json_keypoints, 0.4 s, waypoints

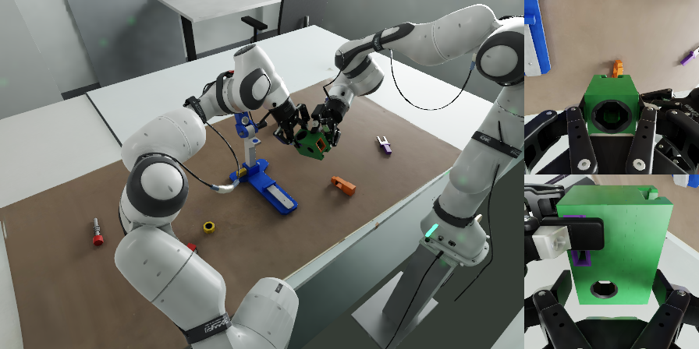R 358 -95 224, -43 87 -25, -32 -41 -85, 83. L 413 -75 211, -33 -40 -85, 19 -92 36, 55. Camera -175 522 868, 57 -42 -70, -59 -81 0
{"right": {"points": [410.4, -198.5, 254.7, 375.2, -73.4, 268.3, 341.7, -115.8, 180.4]}, "left": {"points": [453.2, -26.9, 313.1, 420.2, -109.1, 223.8, 406.3, -40.3, 197.2]}}

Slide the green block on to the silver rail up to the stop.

{"right": {"points": [415.7, -204.5, 254.6, 381.3, -79.2, 268.3, 347.5, -121.7, 180.0]}, "left": {"points": [452.0, -27.6, 315.4, 415.5, -91.8, 219.3, 409.0, -59.6, 206.6]}}
